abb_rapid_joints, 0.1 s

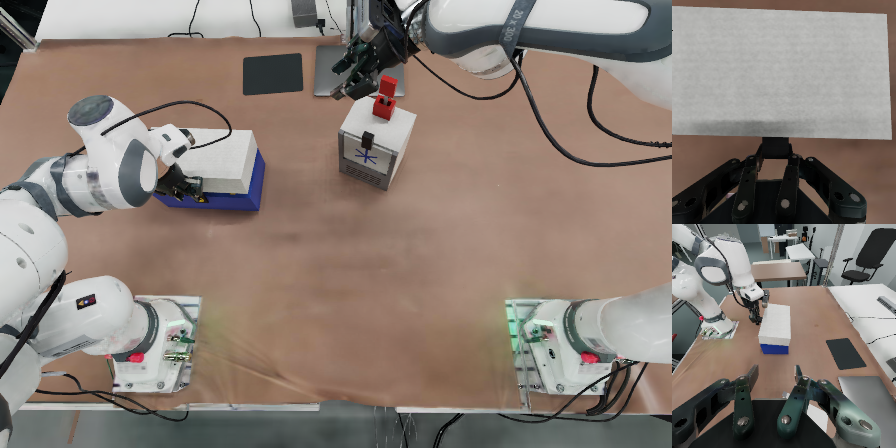R joints 6 11 40 -106 40 142 -70, 462 40 391, 0 71 -70, 100 -3 -3, 58. L joints 23 -33 -46 -164 -34 135 7, 317 424 159, 1 1 -100, 0 -100 -1, 36. Camera -16 32 933, 31 2 -95, 0 -100 -2
T_ROB_R: MoveAbsJ [5.9,11.0,40.2,-106.2,40.1,142.0,-70.5], vmax, fine, tool0;
T_ROB_R: g_MoveTo 58.5;
T_ROB_L: MoveAbsJ [22.6,-33.3,-45.9,-164.2,-34.0,135.3,6.5], vmax, fine, tool0;
T_ROB_L: g_MoveTo 35.6;

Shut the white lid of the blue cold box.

T_ROB_R: g_MoveTo 57.7;
T_ROB_L: MoveAbsJ [23.2,-28.9,-47.4,-164.1,-33.8,139.4,7.6], vmax, fine, tool0;
T_ROB_L: g_MoveTo 0.2;
